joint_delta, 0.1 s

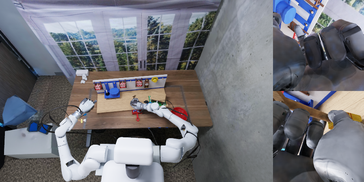R joints -14 -47 -67 -101 -132 15 -19, 580 18 100, 92 25 -29, 25 -97 -6, 10, tips -51 -148 239, -49 -165 239, -21 -128 155, -1 -126 152, 16 -134 143. L joints 80 30 -49 -118 67 -58 -3, 447 358 258, 63 11 -77, 74 -37 56, 30, tips -72 153 216, -71 190 216, -33 154 119, -11 157 116, 4 170 108. Camera -157 -15 1381, 55 0 -83, 1 -100 0

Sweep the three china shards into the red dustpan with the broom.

R541560502577512531480490t500500500i500500500r500500500 L500500500500500500500503t500500500i500500500m500500500
